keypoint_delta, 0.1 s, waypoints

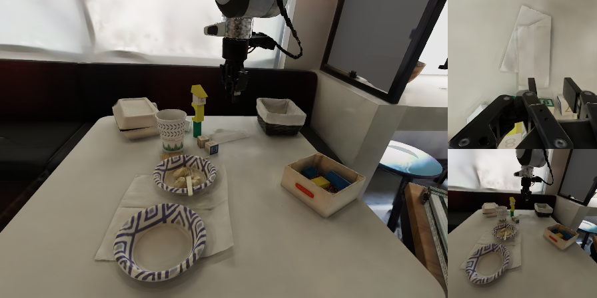R 38 220 701, 0 100 0, 47 0 -88, 36. Camera 366, 3 51 86, 100 -6 0

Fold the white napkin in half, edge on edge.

done
